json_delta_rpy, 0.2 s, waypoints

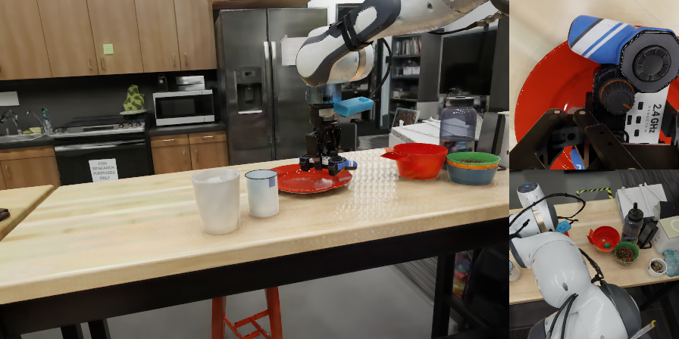R 652 -53 63, 0 -1 -100, -21 98 -1, 59. Camera 3 605 314, 80 -53 -27, -57 -82 -7

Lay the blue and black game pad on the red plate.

{"arm": {"position": {"x": 46.4, "y": 21.4, "z": -11.5}, "rotation": {"roll": 0.5, "pitch": 0.2, "yaw": -0.8}, "grip": 0.21}}
